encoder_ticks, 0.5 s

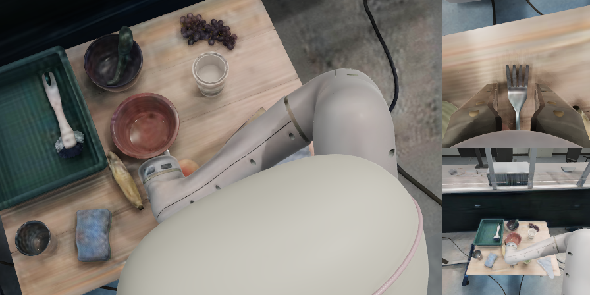R joints -15 54 76 112 -60 66 -78, 376 28 13, 2 0 -100, 21 98 0, 49. Camera 122 33 1277, 27 -12 -96, -41 -91 0
1883,2667,2917,3327,1367,2801,1155,49

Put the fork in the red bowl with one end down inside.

1883,2666,2919,3327,1366,2802,1157,0
